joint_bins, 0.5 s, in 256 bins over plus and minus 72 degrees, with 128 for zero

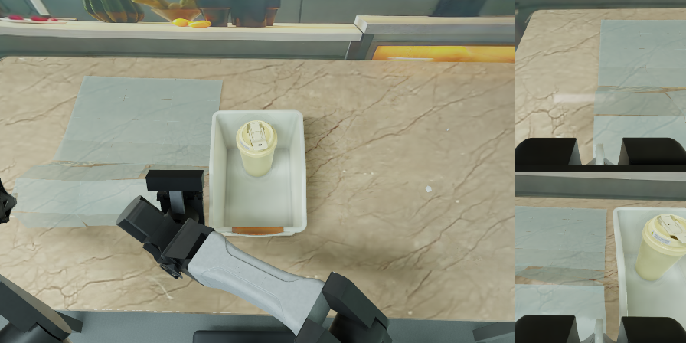R joints 59 121 100 -32 46 43, 351 163 124, 84 -1 -55, -1 -100 1, 7. L joints 50 111 90 -33 36 39, 360 535 131, 76 0 -65, -2 -100 -1, 7. Camera 23 17 898, 47 2 -88, 1 -100 -2

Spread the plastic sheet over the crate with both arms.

128 128 128 128 128 128 0 128 128 128 128 128 128 0
